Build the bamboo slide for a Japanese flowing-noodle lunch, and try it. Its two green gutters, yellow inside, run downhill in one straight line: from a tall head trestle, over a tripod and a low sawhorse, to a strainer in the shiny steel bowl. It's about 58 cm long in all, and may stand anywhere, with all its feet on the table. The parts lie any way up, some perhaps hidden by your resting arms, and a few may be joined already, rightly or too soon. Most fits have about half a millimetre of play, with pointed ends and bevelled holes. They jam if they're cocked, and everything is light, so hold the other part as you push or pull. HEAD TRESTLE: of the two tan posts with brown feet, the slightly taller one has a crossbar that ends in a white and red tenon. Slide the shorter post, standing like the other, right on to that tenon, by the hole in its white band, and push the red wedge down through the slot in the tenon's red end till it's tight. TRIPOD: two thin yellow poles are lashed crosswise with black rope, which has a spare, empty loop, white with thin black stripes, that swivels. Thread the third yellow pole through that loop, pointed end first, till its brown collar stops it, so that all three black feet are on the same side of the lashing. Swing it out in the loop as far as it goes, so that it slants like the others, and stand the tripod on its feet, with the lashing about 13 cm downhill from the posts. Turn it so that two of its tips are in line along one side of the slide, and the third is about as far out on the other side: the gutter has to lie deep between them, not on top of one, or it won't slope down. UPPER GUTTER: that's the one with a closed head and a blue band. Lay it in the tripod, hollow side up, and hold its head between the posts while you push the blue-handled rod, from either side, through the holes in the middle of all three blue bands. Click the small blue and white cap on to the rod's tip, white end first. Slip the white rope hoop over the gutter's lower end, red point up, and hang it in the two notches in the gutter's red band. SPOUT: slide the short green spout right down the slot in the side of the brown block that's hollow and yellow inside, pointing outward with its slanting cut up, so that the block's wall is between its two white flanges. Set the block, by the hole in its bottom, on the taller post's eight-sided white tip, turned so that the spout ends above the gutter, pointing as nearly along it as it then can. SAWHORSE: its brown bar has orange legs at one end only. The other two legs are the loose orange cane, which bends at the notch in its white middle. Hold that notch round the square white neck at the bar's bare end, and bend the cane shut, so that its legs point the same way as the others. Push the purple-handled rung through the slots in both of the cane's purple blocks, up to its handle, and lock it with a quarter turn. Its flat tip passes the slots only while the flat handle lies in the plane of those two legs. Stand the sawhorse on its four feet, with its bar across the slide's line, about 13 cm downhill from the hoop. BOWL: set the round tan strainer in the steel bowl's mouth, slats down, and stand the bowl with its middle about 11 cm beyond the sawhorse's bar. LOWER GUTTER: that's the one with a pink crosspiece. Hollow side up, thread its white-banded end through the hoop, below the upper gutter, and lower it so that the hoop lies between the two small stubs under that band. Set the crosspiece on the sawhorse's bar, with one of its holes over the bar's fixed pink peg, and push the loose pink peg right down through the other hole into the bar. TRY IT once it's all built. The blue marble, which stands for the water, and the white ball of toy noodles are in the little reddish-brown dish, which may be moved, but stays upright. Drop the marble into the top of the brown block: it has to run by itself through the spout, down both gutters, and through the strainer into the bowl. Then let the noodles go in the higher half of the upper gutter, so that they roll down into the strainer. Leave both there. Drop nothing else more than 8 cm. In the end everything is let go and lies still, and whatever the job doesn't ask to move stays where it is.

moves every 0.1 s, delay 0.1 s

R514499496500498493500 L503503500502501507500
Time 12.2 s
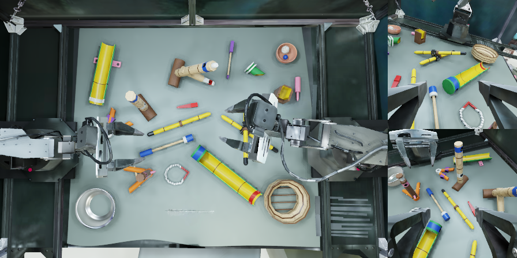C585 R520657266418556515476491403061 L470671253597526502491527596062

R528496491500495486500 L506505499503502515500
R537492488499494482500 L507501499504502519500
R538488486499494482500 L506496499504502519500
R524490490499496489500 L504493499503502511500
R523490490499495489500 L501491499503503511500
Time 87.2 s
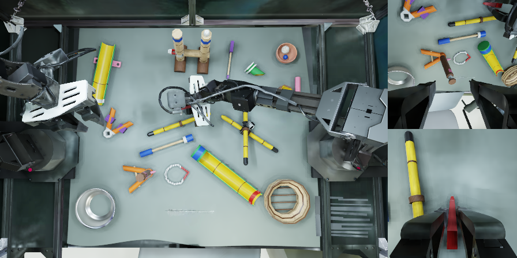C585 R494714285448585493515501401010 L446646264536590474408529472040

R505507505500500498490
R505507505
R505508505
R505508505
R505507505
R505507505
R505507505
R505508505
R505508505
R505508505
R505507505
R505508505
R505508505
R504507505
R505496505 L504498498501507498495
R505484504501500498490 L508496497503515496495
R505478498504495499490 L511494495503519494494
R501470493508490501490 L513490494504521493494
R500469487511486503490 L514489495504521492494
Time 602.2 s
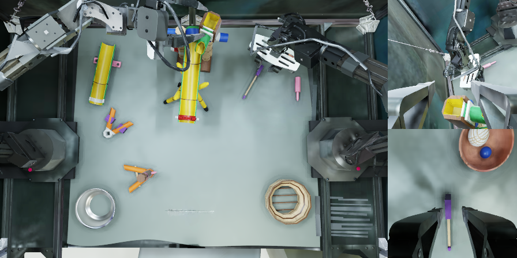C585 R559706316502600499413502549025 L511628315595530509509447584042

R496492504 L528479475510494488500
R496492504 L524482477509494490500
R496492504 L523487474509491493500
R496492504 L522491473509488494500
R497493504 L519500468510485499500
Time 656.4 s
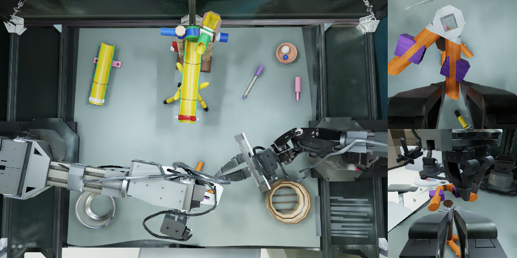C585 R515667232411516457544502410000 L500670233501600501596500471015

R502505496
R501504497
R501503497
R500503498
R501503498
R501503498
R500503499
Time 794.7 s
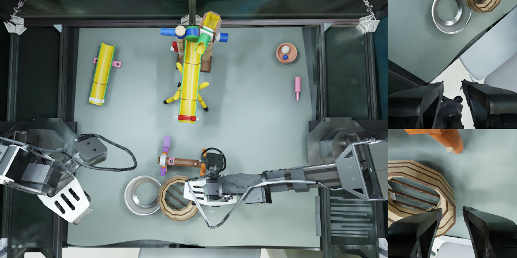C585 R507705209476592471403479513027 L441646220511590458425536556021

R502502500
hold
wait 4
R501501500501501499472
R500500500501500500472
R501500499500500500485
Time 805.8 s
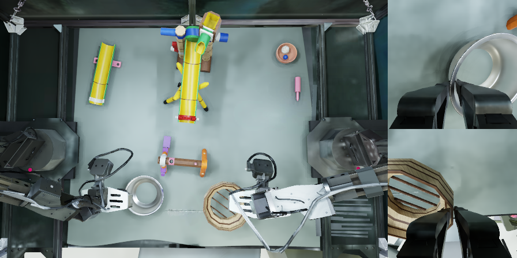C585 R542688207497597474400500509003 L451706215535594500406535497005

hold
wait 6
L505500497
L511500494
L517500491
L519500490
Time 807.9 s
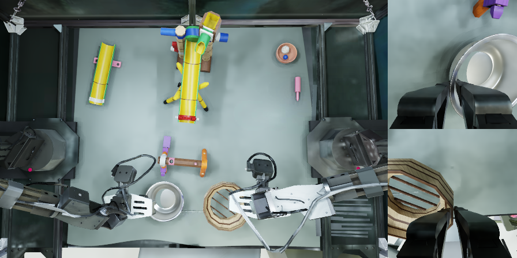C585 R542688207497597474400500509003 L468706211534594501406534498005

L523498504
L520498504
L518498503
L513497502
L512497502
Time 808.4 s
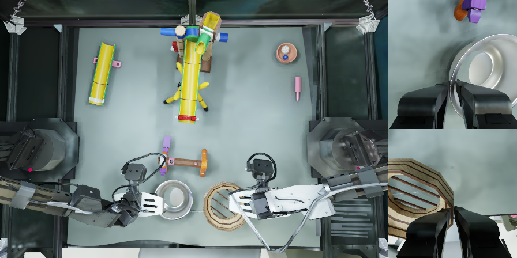C585 R542688207497597474400500509003 L474706212534594501406534498005

L512498502
L514498502
L515497503
L513498502
L510498502
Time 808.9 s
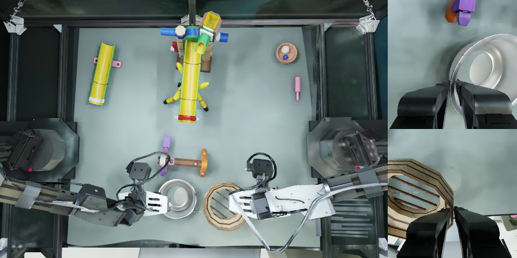C585 R542688207497597474400500509003 L477706213533594501406533498005

L507497501
L506498501
L506497501
L506498501
L506498501
L506498501
L506498501
L506498501
L506498501
L506498501
L506498501
L506498501
L506498501
L506498501
L508496502
L509495502
L509495502
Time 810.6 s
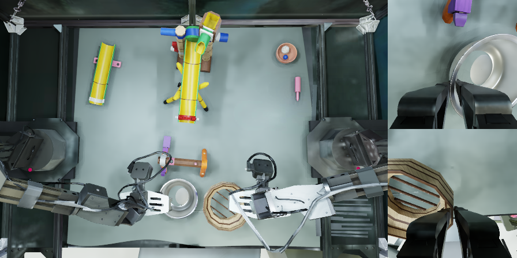C585 R542688207497597474400500509003 L478706213533594501406533498005

L509495501
L507495499
L507495499
L507495500
L507495499
L507496500
L507495499
L507495499
L506495500
L507495500
L507495499
L507495499
L507496500
L507495499
L504497500
L502499500500500499497
L502499500500500500539
L501499500500500500539
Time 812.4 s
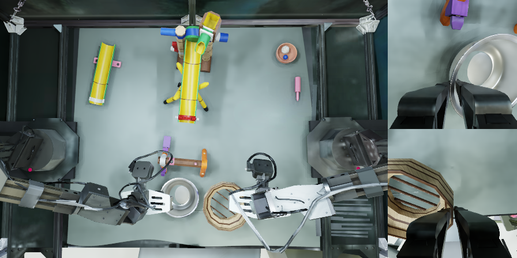C585 R542688207497597474400500509003 L478706214533594501406533498024

L502499500500500500529
L502498499499500499509
L502499500
L503498499
L501499500
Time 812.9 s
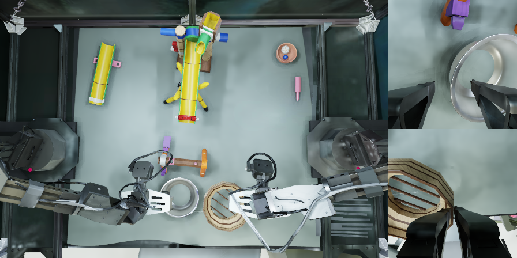C585 R542688207497597474400500509003 L478706214533594501406533498042

L501498500
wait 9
L501498500
hold
hold
hold
hold
hold
hold
hold
L497491500
L493482500
L492474499
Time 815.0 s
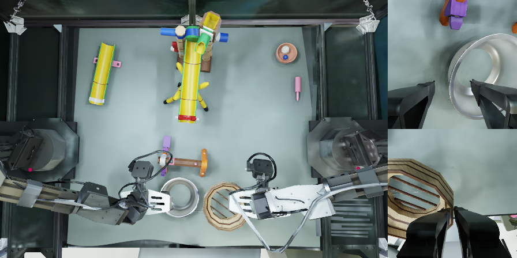C585 R542688207497597474400500509003 L478703214534594501406534497042

L490473498
L490472497501500500500
L490472496
L488470498502505501500
L487466502503508501500
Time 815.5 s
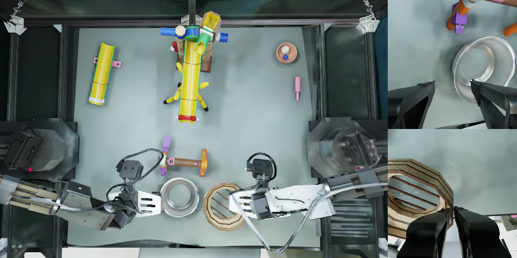C585 R542688207497597474400500509003 L472692215532595503405532499042

L483464507505513501500
L481463509506516502500
L479463511507518502500
L479462513507518503500
L479463514508518503500
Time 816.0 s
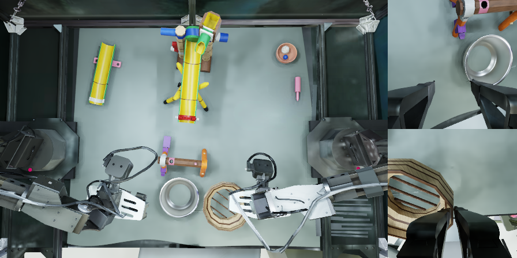C585 R542688207497597474400500509003 L462678221528596504407526526042

L479462514508518502500
L479463514508517502500
L480463514508517503500
L480463515508518503500
L480463515508518503500
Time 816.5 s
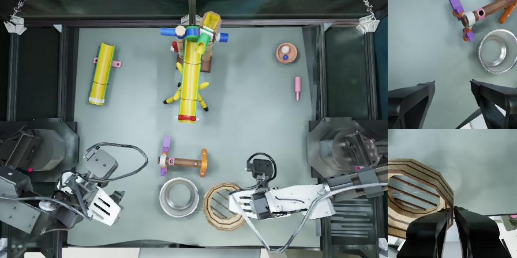C585 R542688207497597474400500509003 L449661229524597509420515557042

L479463515508518502500
L479463515508518502500
L488475508505511501500
L497487501503504500500
L503495497
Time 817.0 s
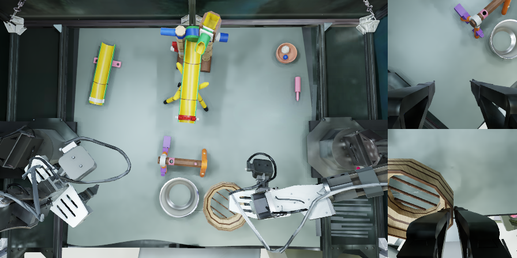C585 R542688207497597474400500509003 L442651234523596512430508571042

L505497497
L505497497
L505497496
L505498496
L506498496
L506497497
L505497496
L506498496
L505498496
L505498497
L506498496
R484500500 L505498496
R470499500 L505498496
R459499501501500500498 L505498496
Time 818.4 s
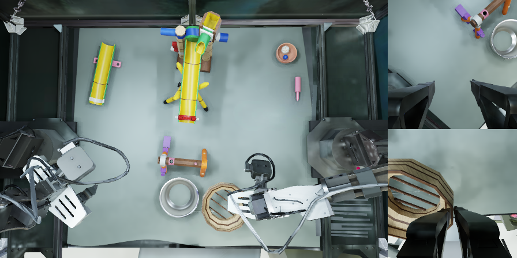C585 R538687206498597474400500508003 L442651234523596513431507572042

R469500503 L505498496
R469502504 L505498496
R464503504 L505498497
R460503505 L505499497
R469502505 L503499498
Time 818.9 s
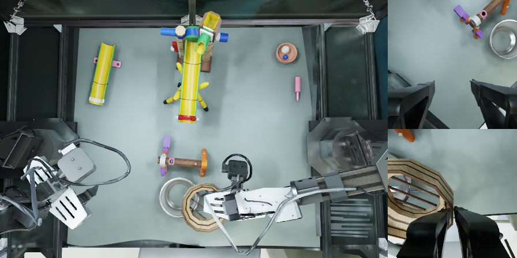C585 R523688207498597475400500509003 L443651234524596513431507572042

R474503506501499500498 L502499498
R476503505 L502499498
R478503505 L502500499
R481502506 L502500499
R484502505 L502500499
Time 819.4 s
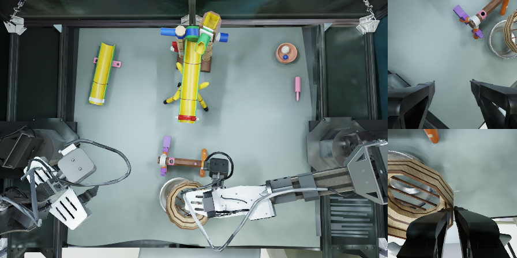C585 R514689208499597476400500508003 L443650233524596513431507572042

R486501505 L502500499
R488501504 L502500499
R489500504 L502500499
R489500504 L502500499
R489500504 L502500499
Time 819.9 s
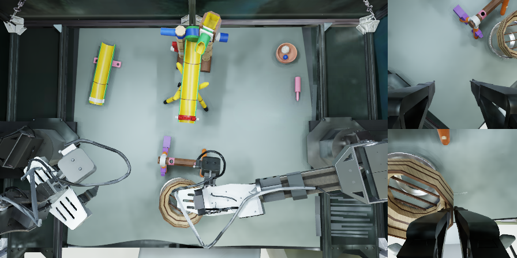C585 R510690209499597476400501508003 L443650233524596513431507572042

R491500504 L502500499
R495500503 L502500499
R496499503 L502500499
R497499502 L502500499
R497498503 L502499499
R497498502 L502499499
R497498503
R497499502
R497498502
R497498502
R497498503
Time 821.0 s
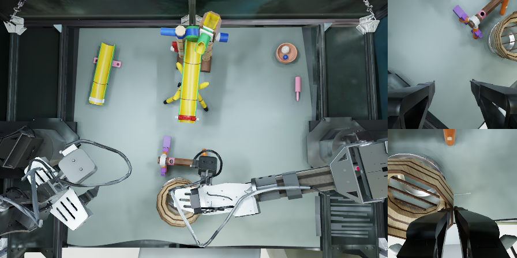C585 R509691209499597476400501508003 L443650233524596513431507572042

R497499503
R497498502
R498498502
R498499502
R498499502
R499499501
R499499501
R498499502
R499499501
R498499502
R498499502
R499499501
R498499502
R498499502
R499499501
R498503501502500501497
R497507503
R498511502502501501498
R500512501
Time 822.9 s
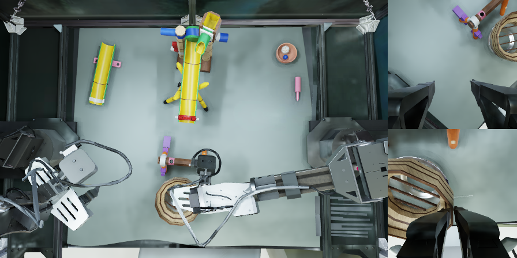C585 R507692210497597477400499508003 L443650233524596513431507572042

R502510501
R503510500
R503511500
R503511500
R504511500
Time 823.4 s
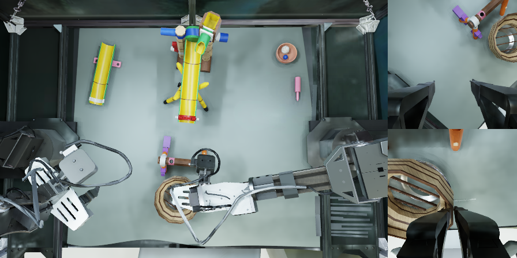C585 R507695210496597478400498509003 L443650233524596513431507572042

R504511500
R503511499
R503508499
R503505499
R504504499
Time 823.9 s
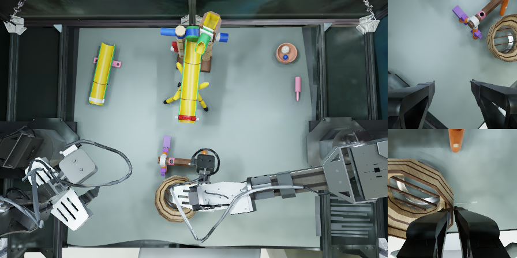C585 R506697211496597478400498509003 L443650233524596513431507572042

R504504499
R504503500
R504503500
R504503500
R504503500
R504503500
R504503500
R503503501
R503502500
R503502500
R503503501
R503502501
R503502501
R503502501
R503503500
R503502500
R502501501
R502501501
R501501501
R500500501
R499499501500500500523
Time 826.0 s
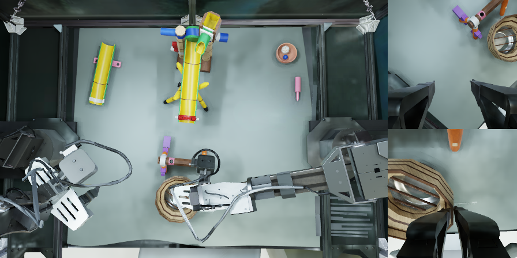C585 R507697210496597478400498509003 L443650233524596513431507572042

R500499501500500500523
R499499500500500500517
hold
hold
hold
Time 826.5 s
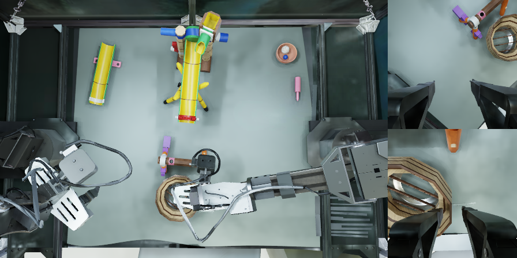C585 R507698210497597478400499509025 L443650233524596513431507572042

hold
R498498500
R498498500
R498498500
R498498500
R498498500
R498498500
R499499500
hold
hold
R498499500
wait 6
R500491502 L508502512500497507519
R501482504 L516504525501492513519
R501482505 L516504525501491511511
R500477506 L515504527499491511500
R499473506 L515505528498492512500
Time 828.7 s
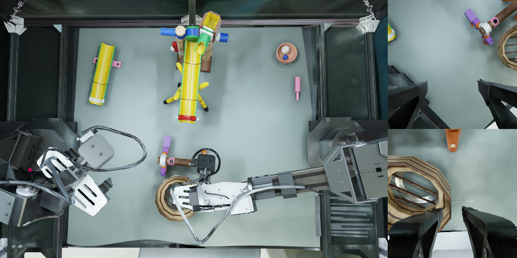C585 R508694211498598478400500508025 L448652240510598515426498567061

R499475505 L514505528498492511500
R502475506 L513506530497492511500
R505474506500499502500 L513506532495492512500
R505474507 L511506533495492511500
R513474507500496504500 L509508535494491510500
